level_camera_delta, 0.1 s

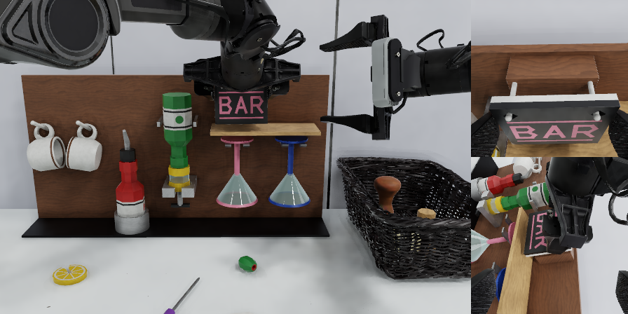R 132 90 683, -84 17 52, -1 -96 30, 95. L 9 111 751, 0 51 86, 100 0 0, 84. Camera 355, 0 28 96, 100 0 0

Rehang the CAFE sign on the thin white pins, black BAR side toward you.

R500500500500500500501 L499501514500501501488
